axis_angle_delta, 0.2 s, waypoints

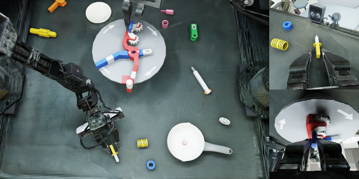R 152 -1 155, -59 16 -79, -26 -96 0, 8. L -200 50 11, -77 -39 -50, -46 89 1, 21. Camera -263 -23 776, 33 1 -95, 2 -100 0

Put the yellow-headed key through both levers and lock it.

right position: 0.0 0.0 0.0; rotation: -0.19 -0.70 0.69 0.1; gripper: 0.0
left position: -0.3 0.2 0.0; rotation: -0.29 -0.42 -0.86 0.9; gripper: 2.0
